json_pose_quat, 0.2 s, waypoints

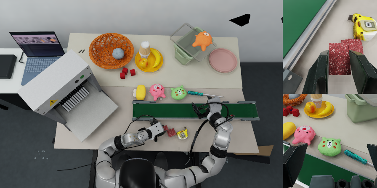R 351 -293 226, 84 34 -43, 38 -93 0, 82. L 243 -127 65, 34 -79 -51, -92 -39 0, 25. Camera 79 -5 1034, 36 0 -93, 0 -100 0
{"right": {"position": [0.351, -0.293, 0.226], "rotation": [0.105, -0.830, -0.161, -0.523], "gripper": 0.082}, "left": {"position": [0.243, -0.127, 0.065], "rotation": [0.274, 0.725, -0.477, 0.414], "gripper": 0.025}}

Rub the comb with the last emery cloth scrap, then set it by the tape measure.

{"left": {"position": [0.226, -0.164, 0.054], "rotation": [0.285, 0.713, -0.496, 0.407], "gripper": 0.000}}
